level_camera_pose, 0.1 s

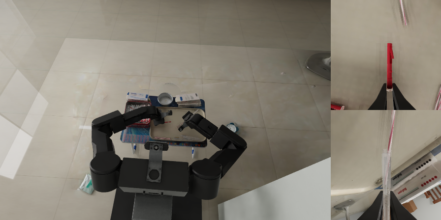R 190 1177 666, 10 75 65, -71 -41 58, 8. L -2 1194 632, 39 92 6, 16 0 -99, 7. Camera 1248, 1 85 52, 100 -1 0
R548794417510575565429459558008 L499799408539592506516500401007

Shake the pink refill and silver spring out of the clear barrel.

R547793416512574566429460558005 L499799408539592506516500401002
